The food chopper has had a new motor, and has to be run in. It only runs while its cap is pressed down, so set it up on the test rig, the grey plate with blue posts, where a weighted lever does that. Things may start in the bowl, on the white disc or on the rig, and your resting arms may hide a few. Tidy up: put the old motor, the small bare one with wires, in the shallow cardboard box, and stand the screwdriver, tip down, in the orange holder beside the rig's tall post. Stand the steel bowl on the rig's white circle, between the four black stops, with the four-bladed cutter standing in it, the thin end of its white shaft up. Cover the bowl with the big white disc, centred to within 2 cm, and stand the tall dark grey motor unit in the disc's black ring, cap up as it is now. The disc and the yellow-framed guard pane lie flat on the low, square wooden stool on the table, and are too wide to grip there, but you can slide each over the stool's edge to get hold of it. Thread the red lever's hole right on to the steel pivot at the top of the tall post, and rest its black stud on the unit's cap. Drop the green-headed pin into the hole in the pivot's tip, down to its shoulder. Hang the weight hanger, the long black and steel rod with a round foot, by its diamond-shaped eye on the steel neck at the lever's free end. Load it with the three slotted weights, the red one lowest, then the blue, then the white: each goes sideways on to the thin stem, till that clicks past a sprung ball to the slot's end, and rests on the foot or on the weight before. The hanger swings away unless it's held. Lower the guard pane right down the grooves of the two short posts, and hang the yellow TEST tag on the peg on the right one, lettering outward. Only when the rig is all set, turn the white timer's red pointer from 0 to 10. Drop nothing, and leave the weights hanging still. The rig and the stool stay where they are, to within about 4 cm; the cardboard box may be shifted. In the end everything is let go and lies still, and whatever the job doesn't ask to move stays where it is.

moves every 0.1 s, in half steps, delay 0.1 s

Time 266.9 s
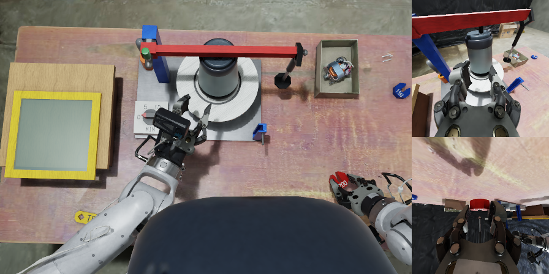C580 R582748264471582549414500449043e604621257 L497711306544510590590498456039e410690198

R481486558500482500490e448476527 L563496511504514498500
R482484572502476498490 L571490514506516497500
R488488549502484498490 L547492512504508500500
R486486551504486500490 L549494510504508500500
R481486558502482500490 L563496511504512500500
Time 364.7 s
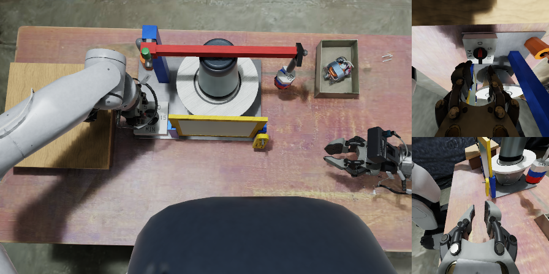C580 R567727277405526514521522595021e623637237 L460742307513599500504500600031e399651254

L504508500
L504504498
L504502500
L504502498
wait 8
L506518499
L508532501
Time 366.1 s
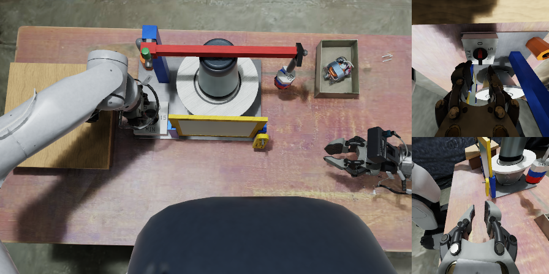C580 R567727277405526514521522595021e623637237 L461743307513599500504500600031e400652254

L506534497
L504528500
L502518500
L498514500
L496514502
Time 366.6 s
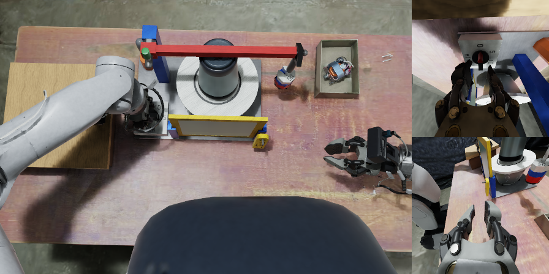C580 R567727277405526514521522595021e623637237 L463750306513599499504500600031e403655255

L498516500
L498514500e504494506
L498514500e505492508
L496512504
L496506504
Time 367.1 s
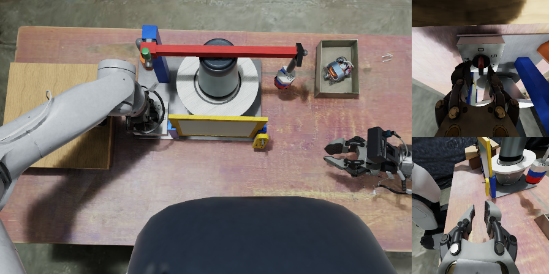C580 R567727277405526514521522595021e623637237 L463754306513599499504500600031e404655256

L496502504500498500495
L496500502500498500495
L498500502500500500495
L498500500500500500495
L498500500500500500495
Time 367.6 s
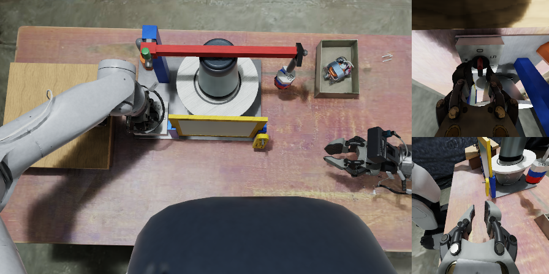C580 R567727277405526514521522595021e623637237 L463754307513599499504500600025e404655256

L498500502500500500495
L498500502500500500495
L496500500500498500495
L496500500500498500495
L496500500500500500495
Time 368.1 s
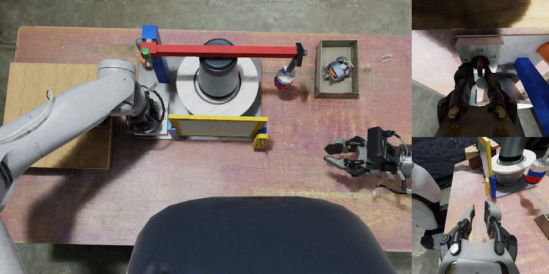C580 R567727277405526514521522595021e623637237 L463754307514599500504500600017e404655256

L498500500500500500495
L498500502500500500495
L498500502500500500495
L498500500500500500495
L498500500500500500495
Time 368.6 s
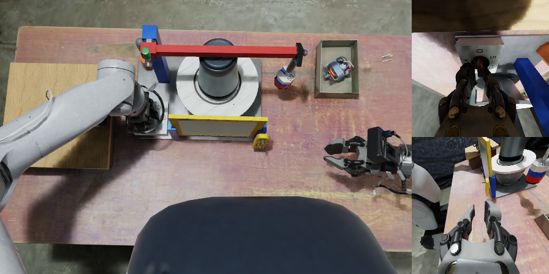C580 R567727277405526514521522595021e623637237 L462754307514599500504500600012e404655256

L498500500500500500495
L498500500500500500508
hold
hold
hold
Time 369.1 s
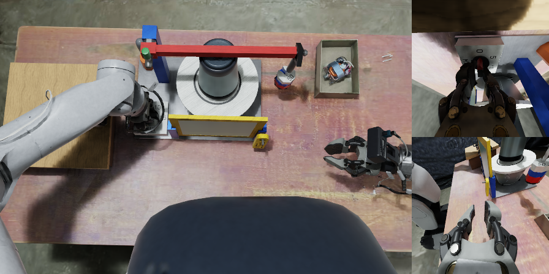C580 R567727277405526514521522595021e623637237 L462754307514599500504500600012e404655256

L498500500500514502500
L498500500500530502500
L498500500504536504500
L498500500509534507500
L498500500509534507500
L500500500509536507500e508470519
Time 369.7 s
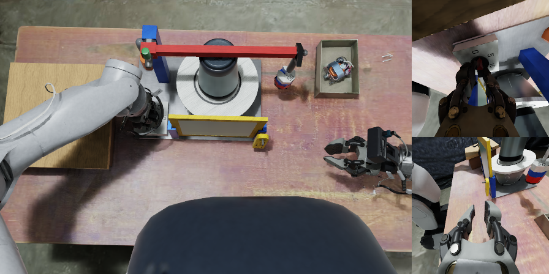C580 R567727277405526514521522595021e623637237 L462754307511599501531496595012e405654257

L500500500506536505500e512464523
L498500500503538506500
L500500500503536508500
L500500500507534507500
L500500500508536503500e510462519
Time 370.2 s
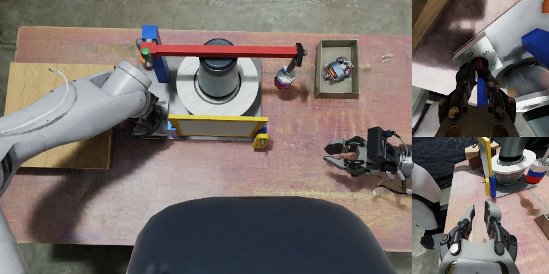C580 R567727277405526514521522595021e623637237 L462755307506600503561494579012e407648261

L500498500508536499500e510456519
L498498500508536501500
L500498500508536501500
L500498500510536505500
L498498500513534507500
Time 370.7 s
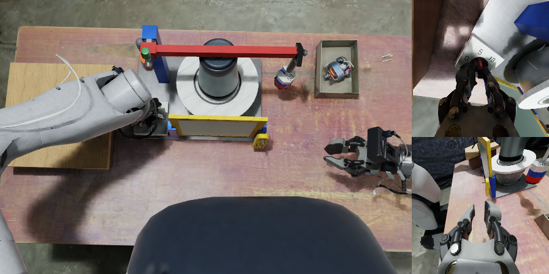C580 R567727277405526514521522595021e623637237 L462755307507599509583489555012e408641264

L500498500513534507500e513470513
L500498500513534507500e513470513
L498498500515534507500
L500498500519532506500
L500498500521530506500
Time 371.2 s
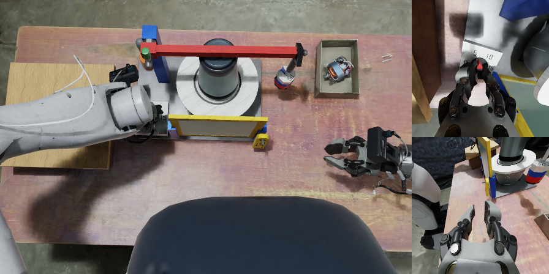C580 R567727277405526514521522595021e623637237 L462754307506598520596489525012e410635266

L500498500520530504500
L500498500516532503500
L500498500514534501500
L500498500508534499500
L500498498504536500500
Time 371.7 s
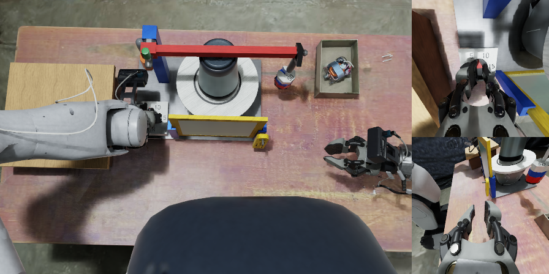C580 R567727277405526514521522595021e623637237 L462754308512594533599490493012e409632266

L500500498502536502500
L500500500500536502500e500490500
L500500500500536500500e496492498
L500500500504536498500
L500498500508536497500
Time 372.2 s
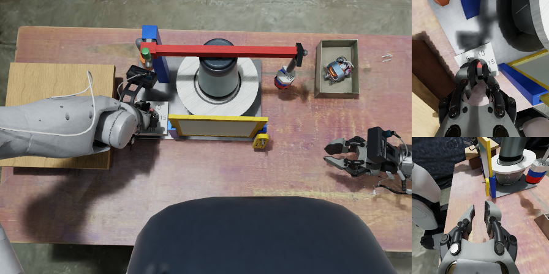C580 R567727277405526514521522595021e623637237 L463754307523593529591490460012e409629266

L500498500510534495500
L500500500506518497500
L498500502
hold
hold
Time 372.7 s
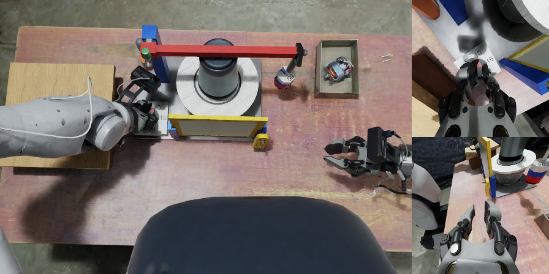C580 R567727277405526514521522595021e623637237 L463754307530591529582490444012e409628266

L500500500502500500514
L500500500502500500514
L502500500500500500510
hold
hold
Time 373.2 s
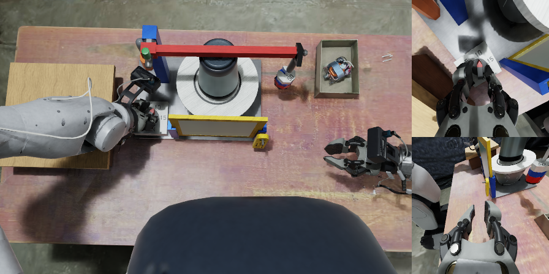C580 R567727277405526514521522595021e623637237 L463754307530591529582491444025e408627266

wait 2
L491470493
L481444484
L466434475
L455436466
L440442477e435456443
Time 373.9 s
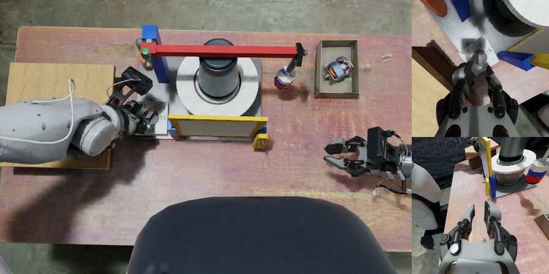C580 R567727277405526514521522595021e623637237 L458744303530591529582491444025e402620261

L431444496e437466439
L445460511
L465478515
L475488514
L477490514
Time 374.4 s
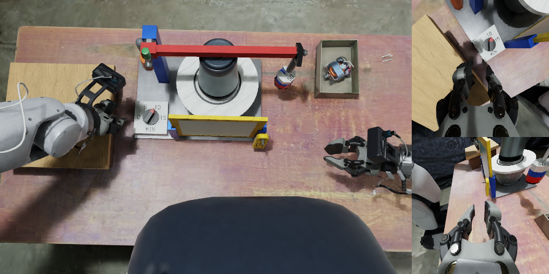C580 R567727277405526514521522595021e623637237 L445734302530591529582490444025e392613251

L481492512
L485494509
L487494507
L487494507
L487494509
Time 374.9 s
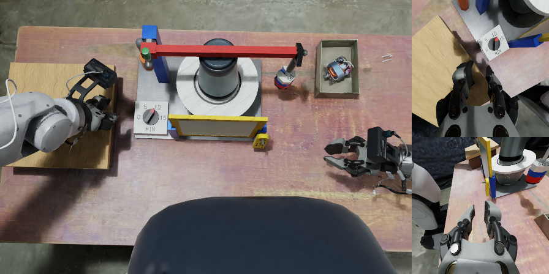C580 R567727277405526514521522595021e623637237 L441733304530591529582491444025e390612250

L489494507
L492496505
L496498502
hold
hold
